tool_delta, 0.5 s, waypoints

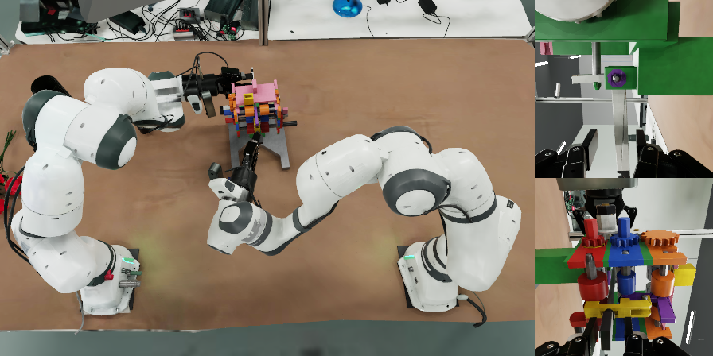R -36 910 512, 26 2 97, 1 -100 2, 32. L -62 931 754, 99 2 12, -1 100 -1, 39. Camera 1172, 0 92 39, 100 0 0

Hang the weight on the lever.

R501501471500500500499 L500500471500500501504
